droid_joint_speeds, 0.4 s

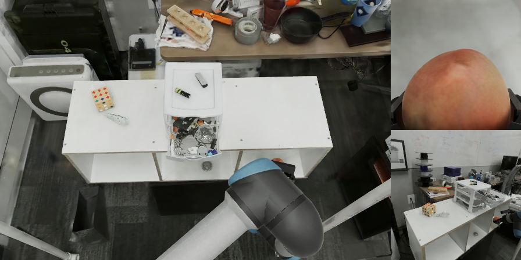R joints -233 -15 97 -208 -65 -30, 600 -403 -240, 67 -18 -72, -26 -97 0, 67. Camera 108 -77 1053, 46 -1 -89, -2 -100 0

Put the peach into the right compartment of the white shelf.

[0.08, 0.00, -0.12, 0.22, -0.11, 0.02, 0.68]
